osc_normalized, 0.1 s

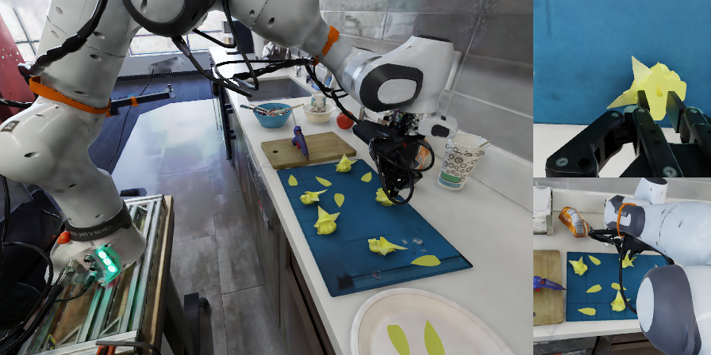R 704 -78 46, 1 0 -100, 1 100 0, 24. Camera 289 -535 451, 17 82 -55, 97 -22 -4

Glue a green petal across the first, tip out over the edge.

[0.000, 0.003, 0.000, 0.000, 0.000, 0.000, 1.00]
